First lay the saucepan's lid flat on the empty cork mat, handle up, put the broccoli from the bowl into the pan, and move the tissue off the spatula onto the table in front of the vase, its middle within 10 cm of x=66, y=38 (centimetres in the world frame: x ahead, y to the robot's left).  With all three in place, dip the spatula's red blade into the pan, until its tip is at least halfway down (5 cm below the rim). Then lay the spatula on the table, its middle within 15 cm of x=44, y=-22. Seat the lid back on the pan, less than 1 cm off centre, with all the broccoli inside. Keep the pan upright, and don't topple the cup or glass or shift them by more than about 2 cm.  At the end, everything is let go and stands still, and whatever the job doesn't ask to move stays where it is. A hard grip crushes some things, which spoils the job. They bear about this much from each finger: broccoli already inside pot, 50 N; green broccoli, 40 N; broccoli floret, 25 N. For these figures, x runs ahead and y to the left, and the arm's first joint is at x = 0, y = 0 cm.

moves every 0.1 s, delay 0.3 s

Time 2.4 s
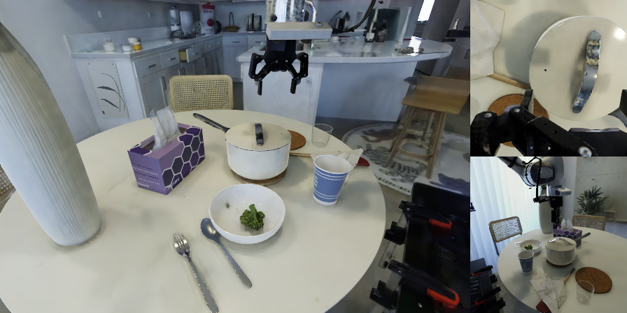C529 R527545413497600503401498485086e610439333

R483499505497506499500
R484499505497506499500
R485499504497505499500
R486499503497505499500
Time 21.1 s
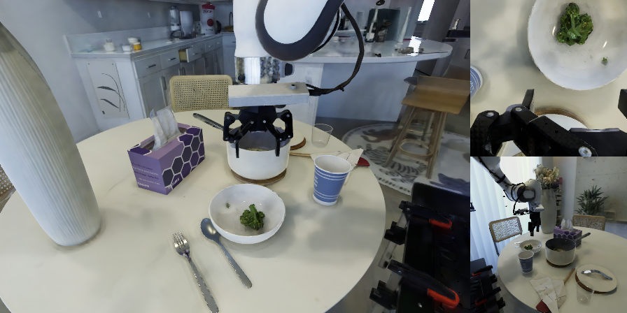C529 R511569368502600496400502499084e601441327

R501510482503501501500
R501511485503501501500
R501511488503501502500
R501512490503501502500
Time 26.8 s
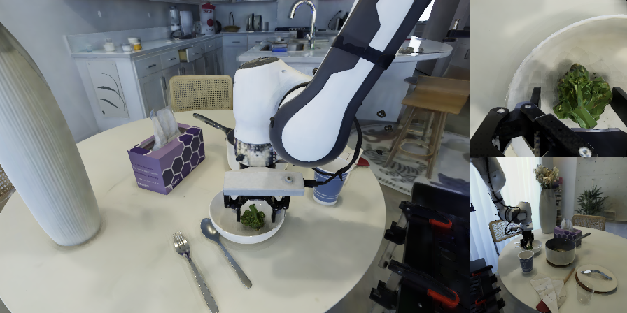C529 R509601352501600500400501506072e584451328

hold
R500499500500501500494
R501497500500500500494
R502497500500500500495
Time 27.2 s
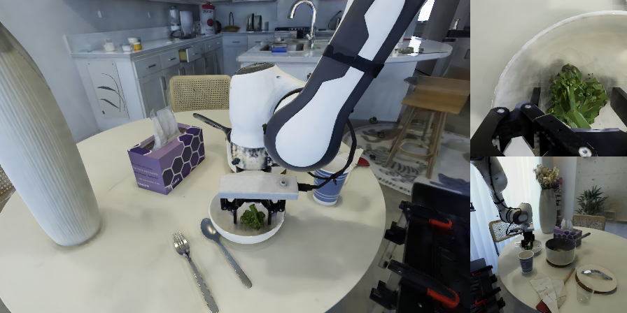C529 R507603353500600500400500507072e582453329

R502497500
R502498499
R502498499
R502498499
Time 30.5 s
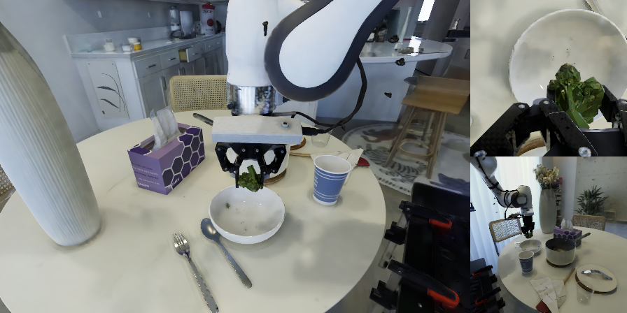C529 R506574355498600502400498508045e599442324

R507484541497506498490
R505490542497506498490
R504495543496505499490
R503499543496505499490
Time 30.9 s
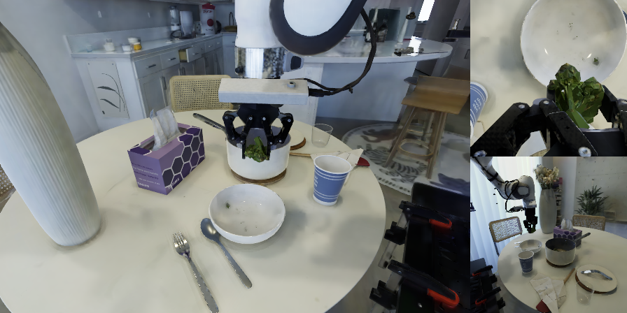C529 R510563365499600503401498514045e606439323

R502502544496505499490
R501505545496505498490
R499505545496505498490
R498506545496505499490
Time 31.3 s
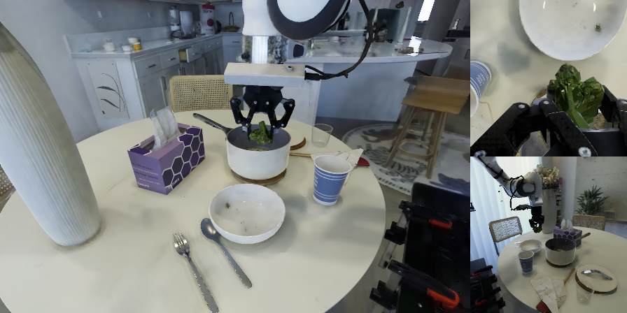C529 R513560379499600503402498522045e606439326

R498506546496505499490
R499506546496505499490
R499505547495505499490
R498506547495505499490
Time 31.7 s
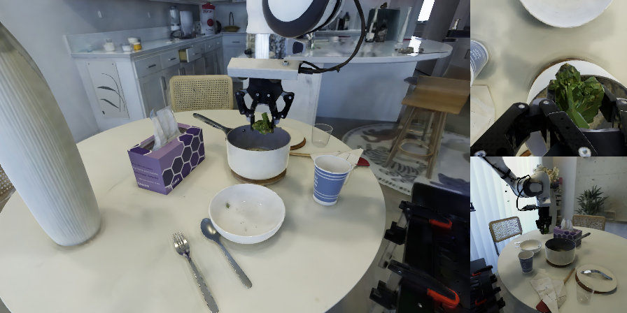C529 R516560393499600504404498529045e604441330

R498507547496505499490
R497514546496505499490
R497520543496506500490
R495532536496504500490
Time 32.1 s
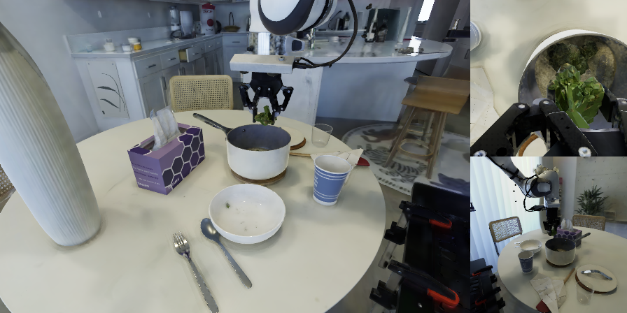C529 R519560407500600503407498536045e601443335

R494541529496501500490
R492548520496499500490
R489553514497498501490
R488555510498498501490
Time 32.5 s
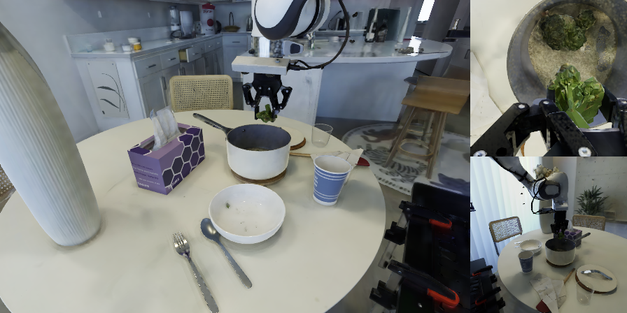C529 R521564418500600503410499543045e597447340

R488555507498498502490
R488540506498498502490
R488536505498498502490
R487532505499498502490
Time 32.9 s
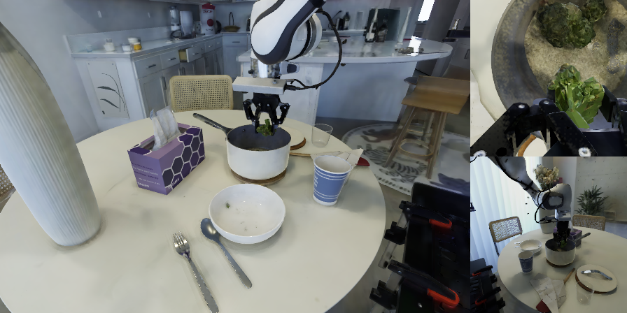C529 R521576421502600501410501543045e592452345

R487531504499498503490
R488527504498498503490
R489525503498498503490
R489523504498498502490
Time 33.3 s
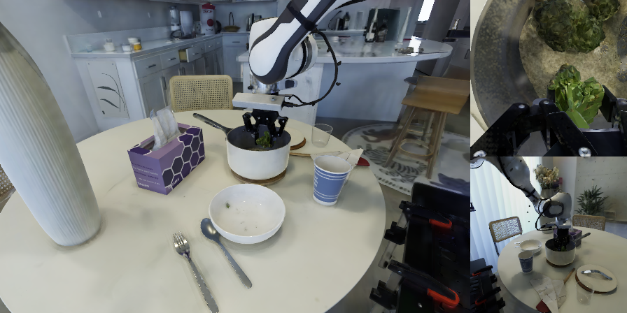C529 R521587422502600501410502543045e588457348

R489521504498498502490
R489520504498499503490
R489519504498499503490
R490519504498499503490
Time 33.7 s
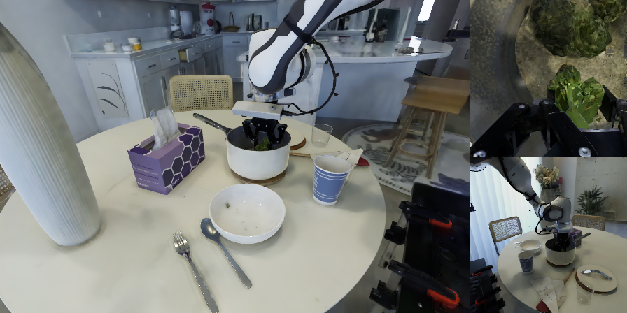C529 R521593422502600501410502543045e586460349

R490519504498498503490
R490517503498498503490
R490514503498498502490
R489512503498498502490
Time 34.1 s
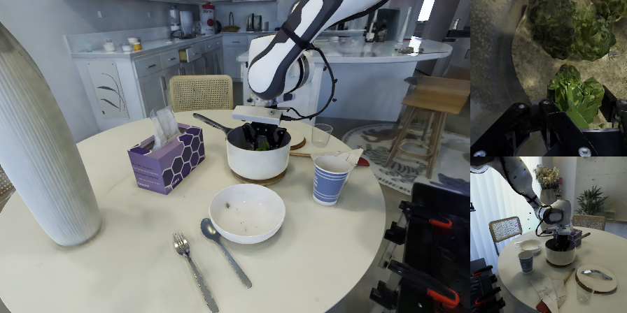C529 R521596422502600501410502543045e584461350

R489510503498498502490
R490509503498498502490
R490509503498498502490
R491509503498498502490
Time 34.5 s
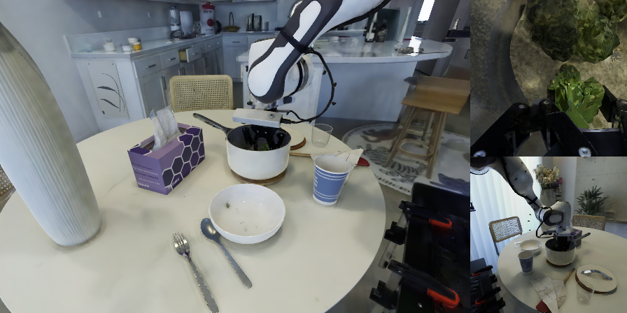C529 R521598422502600501410502543045e584462351

R492508502
R495506502
R497503501
hold
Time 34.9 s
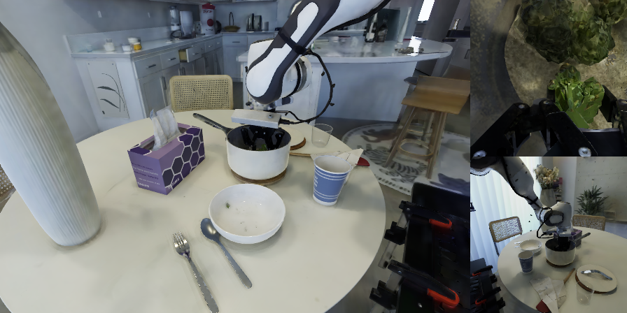C529 R519599422501600500409501542045e583463351

hold
R501497499
R502498498
R502498498
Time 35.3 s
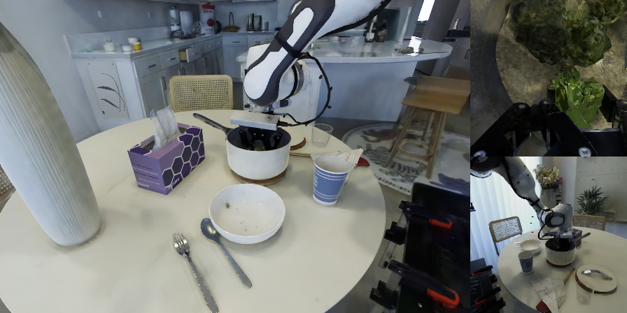C529 R518600423500600500409500541045e582465352

R502498498
R502498498
R502498498
R502498498
R502498498500501500516
R502498498500501500516
R502498498500501500516
R502498498500501500509
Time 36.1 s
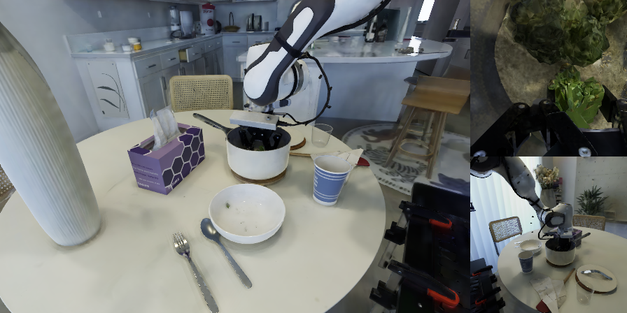C529 R518600423500600500409500541045e582465352

R503499498
R503499498
R502500498
hold
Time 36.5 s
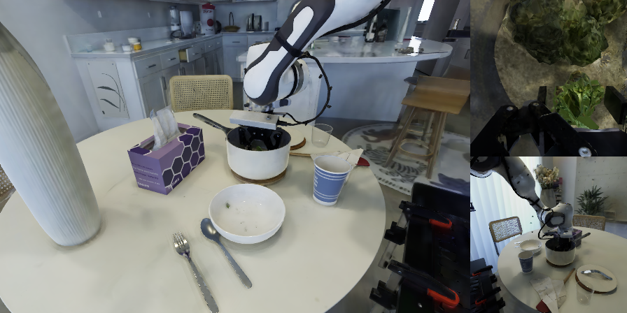C529 R518600423500600500409500541061e582465352

hold
hold
hold
R500488501
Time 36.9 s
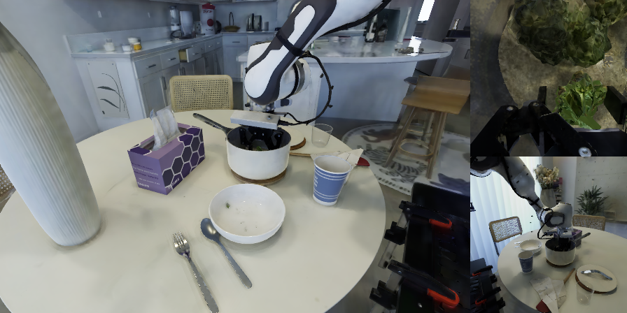C529 R518600422500600499409500542061e583465352

R500475501
R500455501
R501439500
R504430499
R505427499
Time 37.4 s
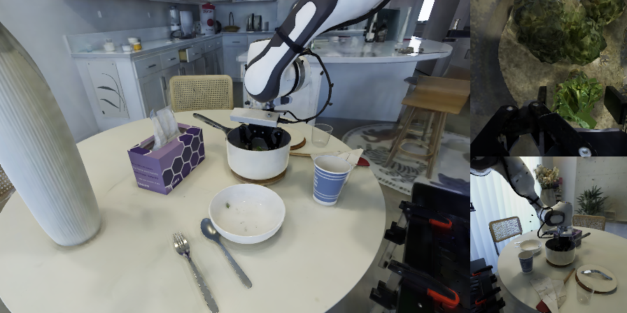C529 R518597423499600500409500542061e584463351

R514437497
R522449496501500497500
R534468494502502497500
R542481492502504497500
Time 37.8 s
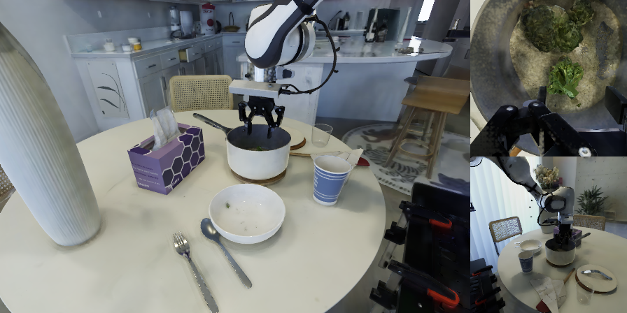C529 R517577423498600498410499543061e590455347

R548492490502505497500
R549497490502506497500
R549499491502506498500
R548499493503505499500
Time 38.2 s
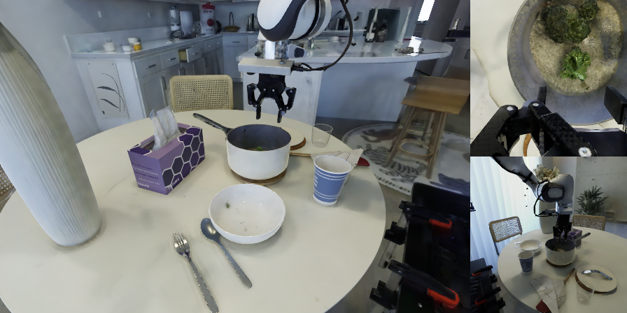C529 R526566421498600498411499545061e598448342

R547499494504505500500
R547498494504505500500
R547499495504506500500
R547499495504506500500
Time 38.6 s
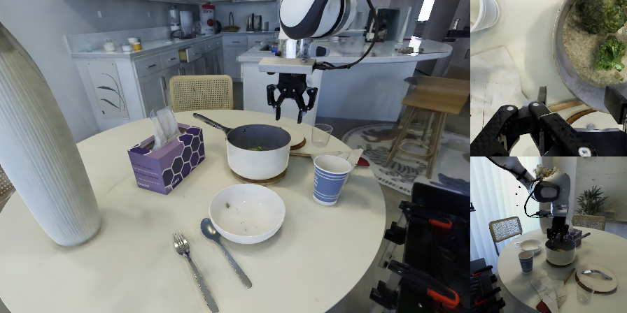C529 R540566418500600496414502551061e605443338

R546502496504506500500
R546504496504505500500
R545508496504505500500
R544510497504504500500
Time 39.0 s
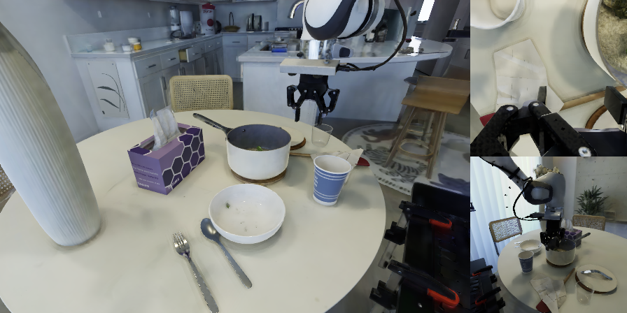C529 R554566415500600496418503557061e613439334

R543514497505502500500
R541516498505501500500
R529511501504499500500
R525511502504498500500
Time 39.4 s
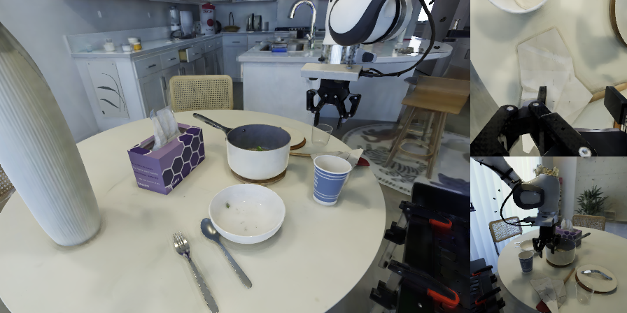C529 R568569412500600496421503562061e619437331

R521511505504497500500
R521512506504497500500
R517509507504496500500
R515508508504496500500
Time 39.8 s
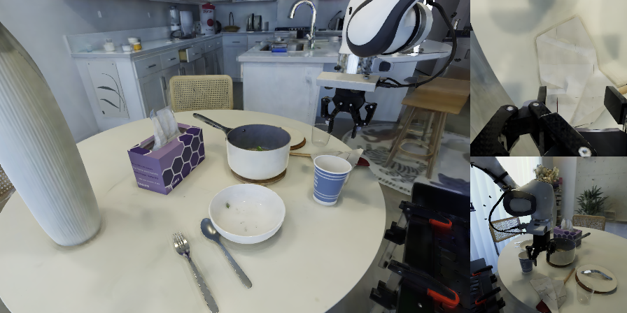C529 R577574410500600496423503564061e622436330

R513507509504496500500
R512507509504496500500
R511506509503496500500
R510506510503496500500
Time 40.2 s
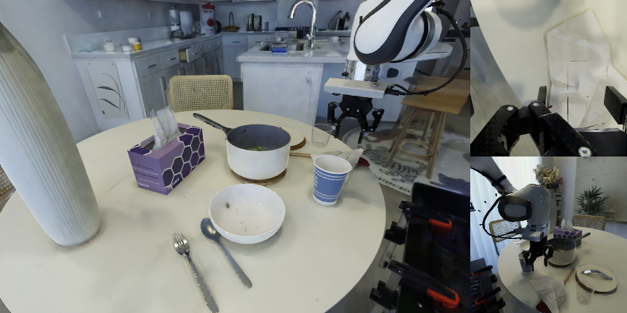C529 R582578409500600497423502564061e623436331

R510506511503497500500
R509507511503497500500
R508506511503497500500
R505505512503497500500
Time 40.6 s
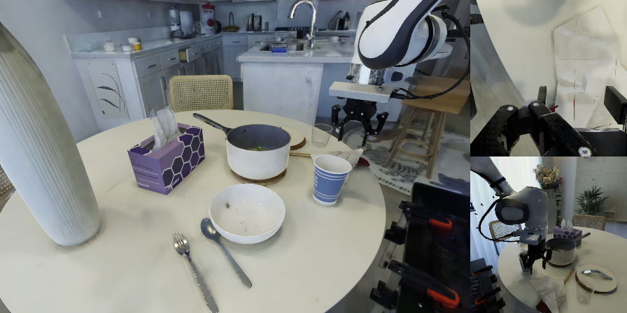C529 R585580408500600497423502564061e623436331

R503504512503497500500
R502503513503497500500
R502502513503497500500
R502502513503497500500
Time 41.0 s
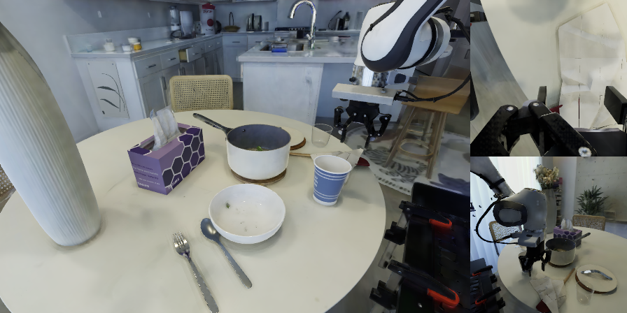C529 R586581407500600497423502564061e623436331

R502503511503498500500
R501502508
R500502505
R500500503
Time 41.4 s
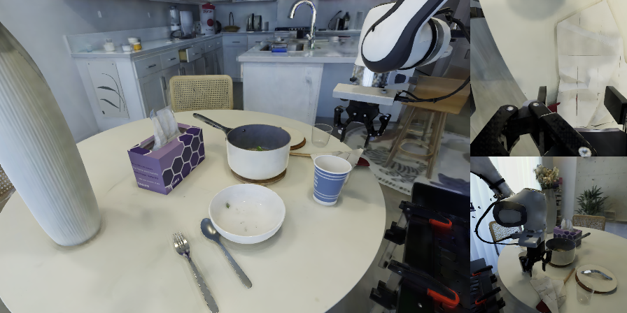C529 R587581409500600499422501563061e623436331

R500499503
R499499502
R500499502
hold
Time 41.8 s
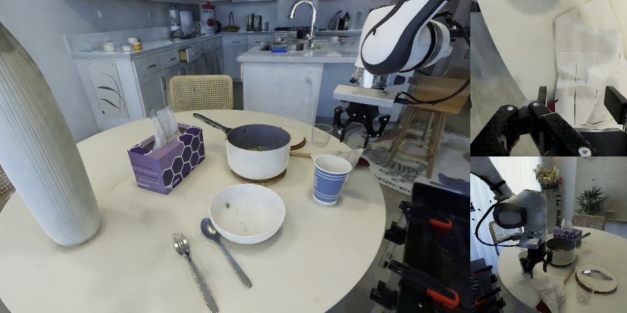C529 R587582410500600500422500562061e622436332

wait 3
R500509499
R500518500
R499528501
R497536501500499500500
R496540500
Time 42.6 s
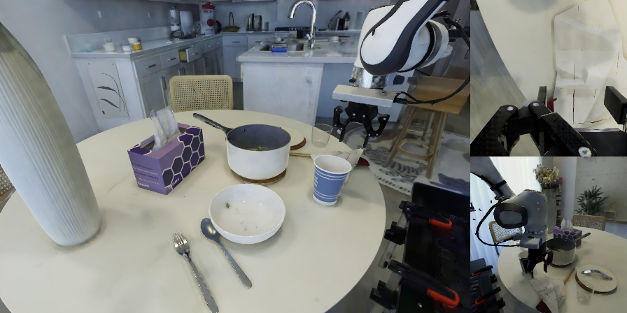C529 R587582411500600500421500562061e621437333

R494540500
R494530501
R495526502
R495521502
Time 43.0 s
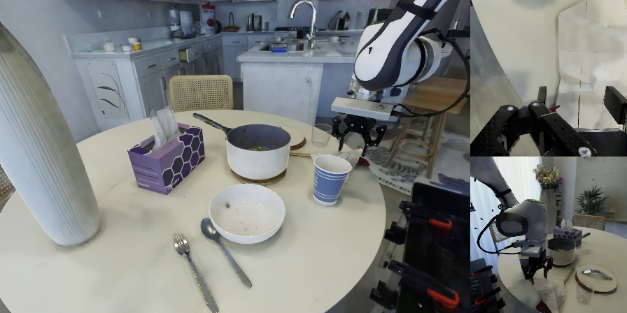C529 R588591411501600500421501561061e616440338

R495518502
R495516501
R495511501
R495510501
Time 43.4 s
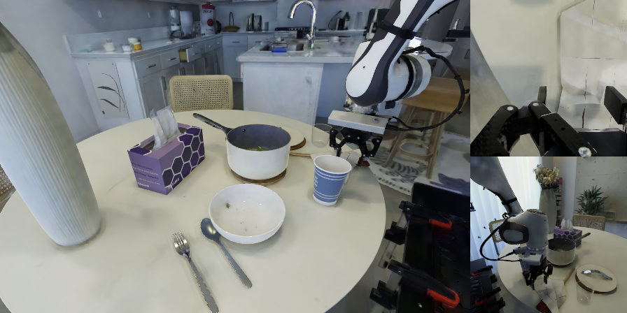C529 R588599411502600500420502560061e610443343

R495509500
R495510500
R496508500
R496508500
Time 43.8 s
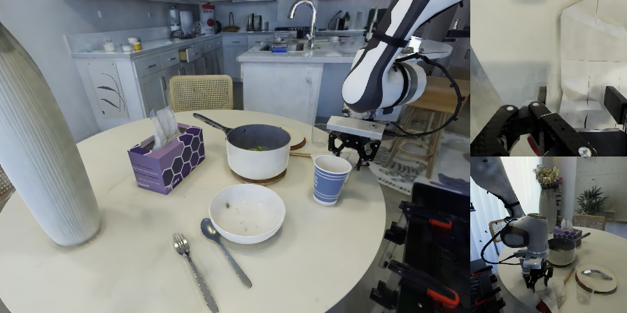C529 R588602411502600500420502560061e607445346

R496507500
R495505500500501502495
R495504500500501502495
R495502500
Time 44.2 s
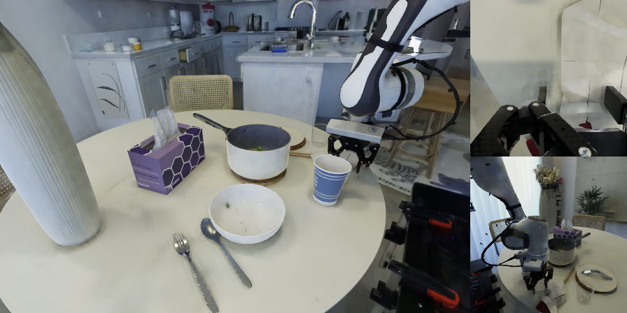C529 R588605411502600500420502560061e606447348

R496502499
R496502499
R496502499
R497502499
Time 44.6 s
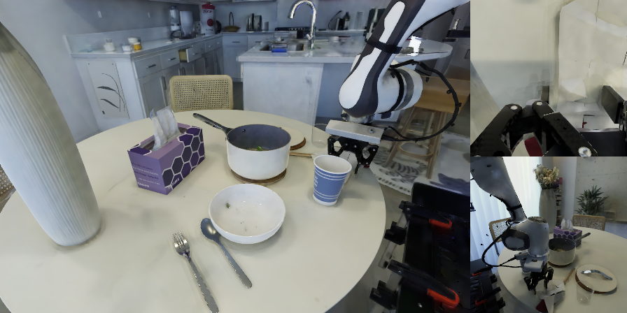C529 R587605411502600500420502560055e606447349

R498502499
R499501499
hold
R500501499500500500495
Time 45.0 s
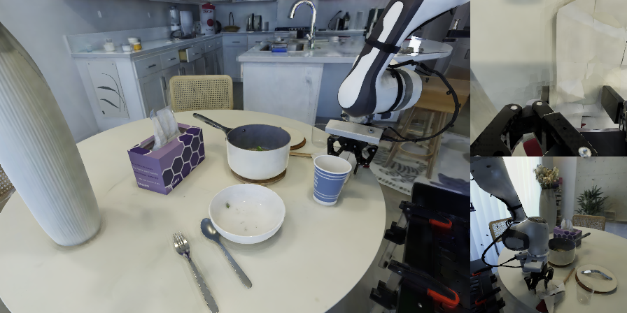C529 R587605411500600500421500561055e606447349

R500501499500500500495
R501501498
R502502497
R502502497
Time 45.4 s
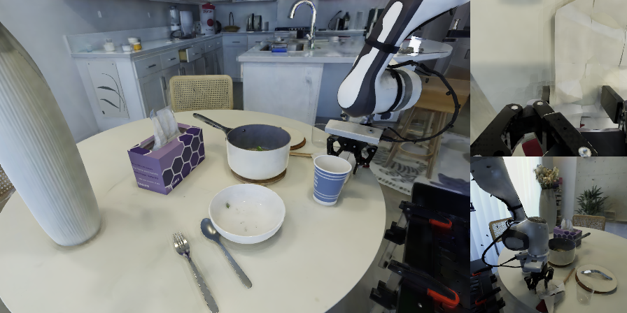C529 R586606411500600500421500561054e606447349

R502502497
R502502497
R502502497
R502502497
R502502497
R502501497499500500460
R502501497499500500460
R503502497499500499460
R503503495499500499463
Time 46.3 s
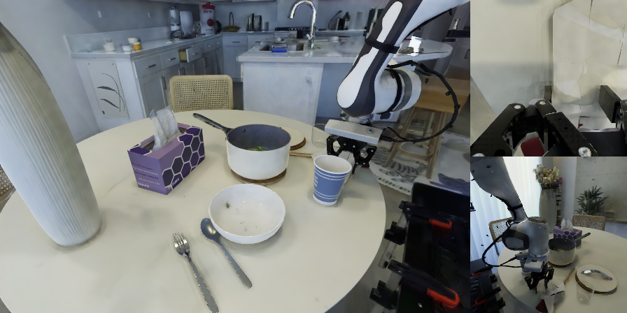C529 R586605412500600501421499561049e606447349

R501502496499500499473
R500502497499500499482
R499502498499500499492
R499502498499500499492
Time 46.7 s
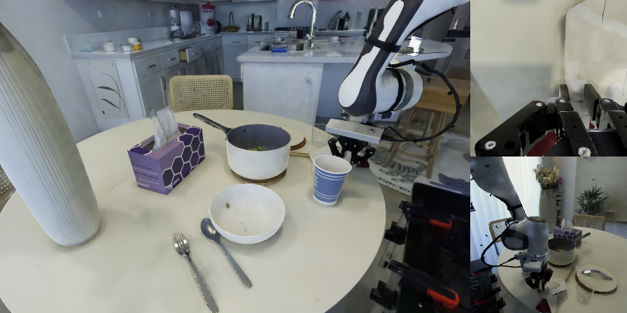C529 R586605412499600501421499561019e606447349

R499502499499500499492
R499502499
R499502499
R499501499
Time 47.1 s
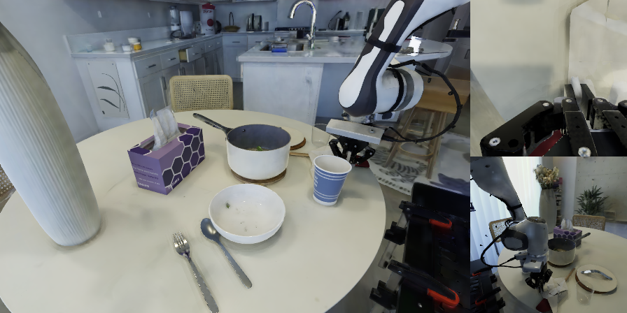C529 R587605411499600500421499561009e606447349

R499501499
R499501499
R499501499
R499501499
R499501499
R499501499
R499501499
R499501499
R499501499
R499501499
R499501499
R499501499
R499501499
R499501499
R501482501
R504463502
R506442504
R505423507
R502409507501502503492
